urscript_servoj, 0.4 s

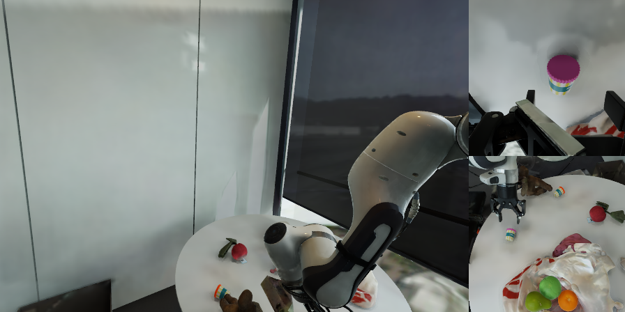R joints 17 11 9 -143 -39 131 150, 389 91 82, -2 -50 -86, 100 -3 0, 75. Camera 2 529 639, 94 -32 -14, -32 -95 7
servoj([0.2912, 0.1973, 0.1536, -2.4930, -0.6872, 2.2907, 2.6097])
rq_move(39)

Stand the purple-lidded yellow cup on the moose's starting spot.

servoj([0.2820, 0.2366, 0.1259, -2.5015, -0.7212, 2.3371, 2.6287])
rq_move(38)
